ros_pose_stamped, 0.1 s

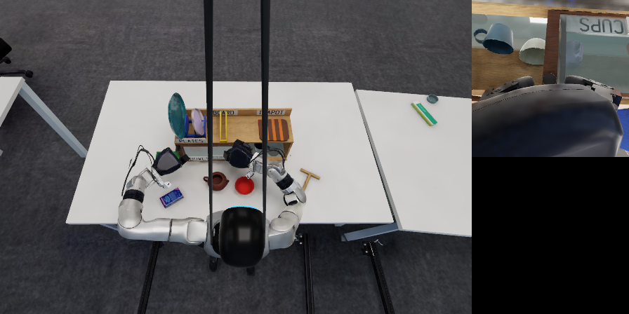R 355 6 171, 77 2 -64, -8 100 -6, 37, tips -20 57 120, -21 108 119, -53 46 56. L 274 244 180, 46 -8 -89, 40 -87 28, 37, tips 9 61 124, 14 113 123, 51 52 62. Camera -139 14 1049, 46 0 -89, 4 -100 2
right_pose: {position: {x: 0.3546, y: 0.0062, z: 0.1714}, orientation: {x: -0.049, y: 0.905, z: -0.010, w: 0.423}}
right_gripper: {position: 0.0369}
right_thumb: {thumb_x: -0.0204, thumb_y: 0.0573, thumb_z: 0.1197}
right_index: {index_x: -0.0211, index_y: 0.1082, index_z: 0.1194}
right_middle: {middle_x: -0.0527, middle_y: 0.0464, middle_z: 0.0558}
left_pose: {position: {x: 0.2745, y: 0.2439, z: 0.1799}, orientation: {x: 0.943, y: 0.233, z: 0.218, w: 0.095}}
left_gripper: {position: 0.0368}
left_thumb: {thumb_x: 0.0092, thumb_y: 0.0609, thumb_z: 0.1244}
left_index: {index_x: 0.0142, index_y: 0.1129, index_z: 0.1228}
left_middle: {middle_x: 0.0508, middle_y: 0.0521, middle_z: 0.0618}

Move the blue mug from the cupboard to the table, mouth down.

right_pose: {position: {x: 0.3416, y: 0.0069, z: 0.1835}, orientation: {x: -0.047, y: 0.905, z: -0.008, w: 0.423}}
right_gripper: {position: 0.0441}
right_thumb: {thumb_x: -0.0203, thumb_y: 0.0580, thumb_z: 0.1196}
right_index: {index_x: -0.0210, index_y: 0.1078, index_z: 0.1194}
left_gripper: {position: 0.0436}
left_thumb: {thumb_x: 0.0090, thumb_y: 0.0617, thumb_z: 0.1243}
left_index: {index_x: 0.0140, index_y: 0.1121, index_z: 0.1226}
